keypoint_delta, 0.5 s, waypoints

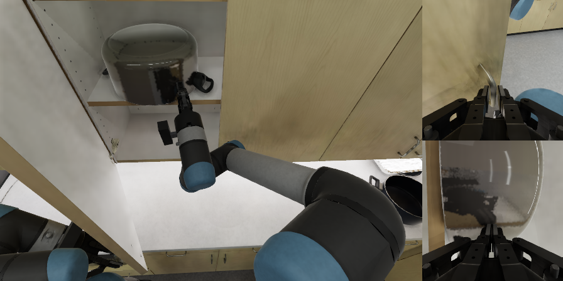R -84 363 533, -23 -28 93, 2 -96 -28, 1. L -243 633 135, 71 70 -9, -12 0 -99, 14. Camera 1074, 1 75 67, 100 -2 0

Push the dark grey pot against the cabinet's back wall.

R505499516500497498499506501 L500500500501500504499500495
